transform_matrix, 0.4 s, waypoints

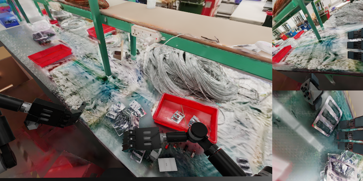R 293 -18 15, 11 -6 -99, -60 -80 -1, 77, tips -112 -53 139, -132 -139 133, -107 -160 136, -83 -180 130. L 463 420 197, 89 31 -35, 31 -95 -5, 114, tips -111 41 144, -161 174 130, -136 197 129, -109 215 122. Base. Camera 41 -2 768, 70 1 -72, 0 -100 -1
right matrix: 0.791 -0.603 0.106 0.293 -0.600 -0.798 -0.064 -0.018 0.123 -0.013 -0.992 0.015; gripper: 0.077; thumb: -0.112 -0.053 0.139; index: -0.132 -0.139 0.133; middle: -0.107 -0.160 0.136; ring: -0.083 -0.180 0.130
left matrix: 0.344 0.309 0.887 0.463 0.062 -0.950 0.307 0.420 0.937 -0.051 -0.346 0.197; gripper: 0.114; thumb: -0.111 0.041 0.144; index: -0.161 0.174 0.130; middle: -0.136 0.197 0.129; ring: -0.109 0.215 0.122
base: 0.000 0.000 0.000

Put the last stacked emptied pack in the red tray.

right matrix: 0.792 -0.602 0.102 0.291 -0.604 -0.797 -0.008 -0.019 0.086 -0.055 -0.995 0.013; gripper: 0.055; thumb: -0.110 -0.057 0.136; index: -0.122 -0.128 0.133; middle: -0.092 -0.141 0.135; ring: -0.069 -0.160 0.129
left matrix: 0.345 0.308 0.887 0.464 0.061 -0.950 0.306 0.420 0.937 -0.051 -0.346 0.197
